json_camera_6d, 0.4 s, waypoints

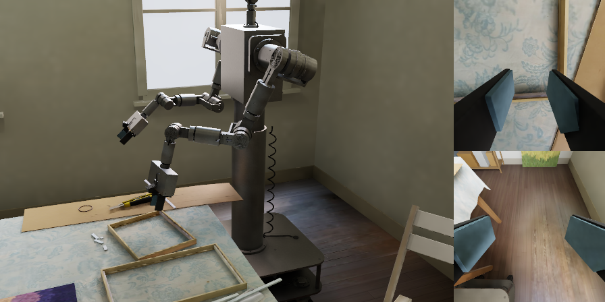R -522 -63 2298, -69 73 -1, -35 -32 88, 82. L -263 202 1726, -23 95 22, -50 -31 81, 36. Base. Camera 864, 0 -94 -34
{"right": {"position": [-0.522, -0.063, 2.298], "rotation": [-0.640, -0.609, -0.469, -0.346, -0.317, 0.883], "gripper": 0.082}, "left": {"position": [-0.263, 0.202, 1.726], "rotation": [-0.835, -0.072, -0.545, -0.501, -0.309, 0.808], "gripper": 0.036}, "base": [0.000, 0.000, 0.000]}

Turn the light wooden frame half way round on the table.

{"right": {"position": [-0.522, -0.063, 2.298], "rotation": [-0.641, -0.608, -0.469, -0.346, -0.317, 0.883], "gripper": 0.082}, "left": {"position": [-0.302, 0.177, 1.774], "rotation": [-0.822, 0.199, -0.533, -0.569, -0.283, 0.772], "gripper": 0.034}, "base": [0.000, 0.000, -0.002]}
